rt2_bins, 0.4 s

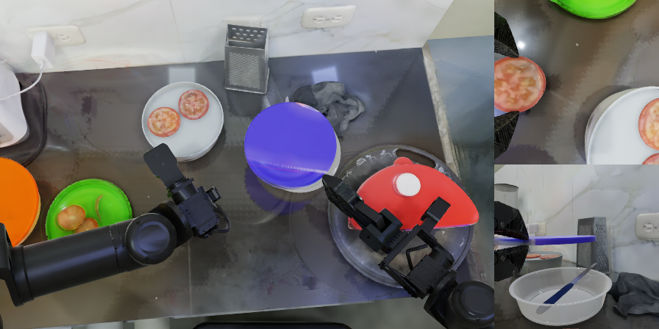R 435 -63 133, 72 69 -11, -8 -8 -99, 9. L 395 215 39, 21 15 -97, 58 -82 0, 67. Camera 185 90 1022, 30 0 -95, 1 -100 0

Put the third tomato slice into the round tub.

0 128 128 128 128 128 128 255 129 127 134 127 127 128 80
